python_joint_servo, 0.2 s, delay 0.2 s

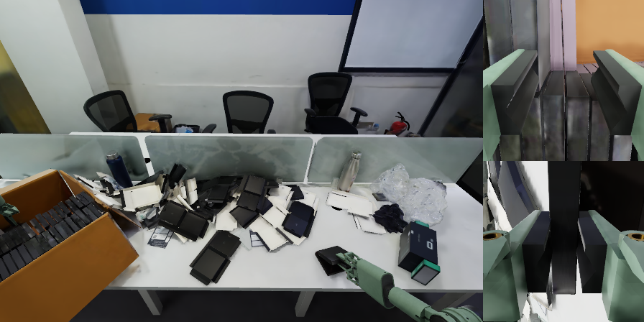R joints 75 -78 -85 -103 29 32 83, 520 -372 75, 79 21 -58, -56 -15 -81, 14. L joints 67 38 -86 -74 -52 94 -60, 551 822 217, 10 15 -98, 82 -57 0, 35. Torso joints 666. Base. Camera 99 -1 821, 82 0 -58, 1 -100 0
right.servo_j([1.305, -1.363, -1.481, -1.804, 0.505, 0.566, 1.454])
right.gripper.move(0.014)
left.servo_j([1.173, 0.657, -1.507, -1.286, -0.900, 1.637, -1.040])
left.gripper.move(0.035)
torso.move(0.666)
base.move(0.000, 0.000, 0.000)

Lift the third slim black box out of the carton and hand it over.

right.servo_j([1.304, -1.363, -1.498, -1.774, 0.505, 0.517, 1.447])
right.gripper.move(0.029)
left.servo_j([1.164, 0.657, -1.504, -1.273, -0.901, 1.636, -1.032])
left.gripper.move(0.036)
